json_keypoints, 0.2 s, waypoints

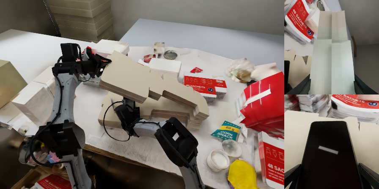R 459 77 118, 90 3 -43, 5 -100 2, 78. L 527 172 392, 65 -68 -35, 1 -45 89, 45. Camera -75 10 817, 68 -1 -73, -2 -100 0
{"right": {"points": [350.7, 73.0, 170.0, 456.5, 126.0, 117.2, 461.0, 27.9, 118.9]}, "left": {"points": [449.3, 253.9, 433.3, 527.3, 158.0, 420.6, 526.5, 186.9, 362.6]}}

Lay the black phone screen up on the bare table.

{"right": {"points": [351.1, 74.7, 171.9, 457.2, 125.2, 120.4, 461.8, 34.2, 121.3]}, "left": {"points": [450.5, 253.9, 437.0, 529.5, 168.2, 406.8, 529.9, 177.8, 388.0]}}
